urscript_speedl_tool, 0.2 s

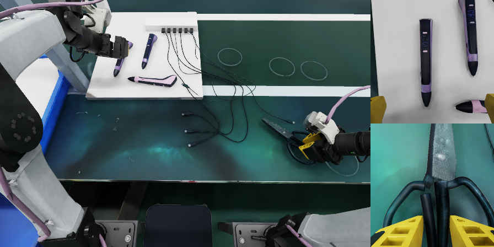R 359 519 188, -41 87 29, 64 5 77, 25. L -252 421 490, 11 79 61, 98 0 -18, 93. Camera 563, 0 89 45, 100 0 0

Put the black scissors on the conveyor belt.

speedl(in_tool([-0.002, 0.000, 0.003, 0.02, -0.01, 0.00]), a=5) # right
rq_move(255) # right
speedl(in_tool([0.000, 0.000, 0.000, 0.00, 0.00, 0.00]), a=5) # left
rq_move(0) # left
